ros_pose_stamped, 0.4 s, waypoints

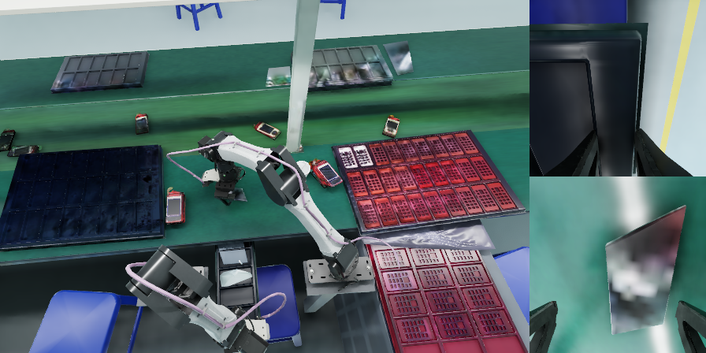R 298 82 38, -17 0 -99, 97 -19 -16, 89. L -147 66 -55, 0 0 -100, -100 -5 0, 26. Camera -197 -23 938, 53 -2 -85, -6 -100 -1
right_pose: {position: {x: 0.2978, y: 0.0815, z: 0.0378}, orientation: {x: -0.768, y: -0.634, z: 0.063, w: 0.055}}
right_gripper: {position: 0.0895}
left_pose: {position: {x: -0.1475, y: 0.0663, z: -0.0547}, orientation: {x: -0.724, y: 0.690, z: 0.000, w: 0.000}}
left_gripper: {position: 0.0258}

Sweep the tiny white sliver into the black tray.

right_pose: {position: {x: 0.3018, y: 0.0836, z: 0.0394}, orientation: {x: -0.760, y: -0.644, z: 0.060, w: 0.057}}
right_gripper: {position: 0.0896}
left_pose: {position: {x: -0.1458, y: 0.0684, z: -0.0553}, orientation: {x: -0.726, y: 0.688, z: 0.001, w: 0.003}}
left_gripper: {position: 0.0000}
